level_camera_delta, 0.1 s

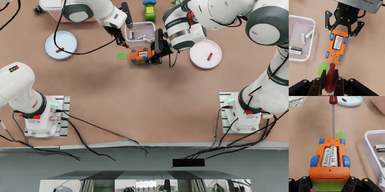R 5 983 524, -72 69 0, 0 0 100, 61. L -116 843 532, 25 97 -3, 25 -9 -96, 23. Camera 1030, -1 96 28, 100 1 0

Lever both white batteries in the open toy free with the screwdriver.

R499500501500500500460 L510507501500499504477
